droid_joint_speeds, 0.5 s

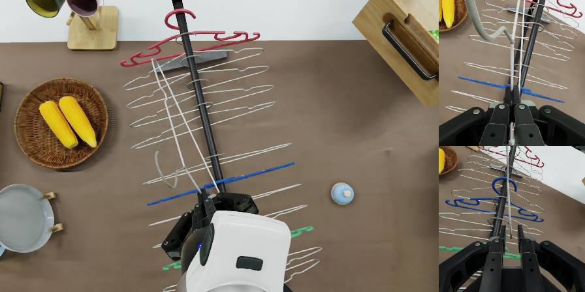R joints -6 -60 48 -143 23 140 4, 341 -49 369, 76 10 -64, 33 -91 26, 20. L joints 33 -16 -74 -88 9 100 -69, 458 25 450, 48 14 -87, 46 -88 12, 3. Camera 467 2 874, 16 0 -99, -2 -100 0

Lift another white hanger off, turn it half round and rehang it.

[0.27, -0.09, -0.32, -0.15, 0.01, -0.04, -0.27, 0.77, -0.37, -0.15, 0.63, -0.26, -0.21, 0.17, 0.52, 1.00]
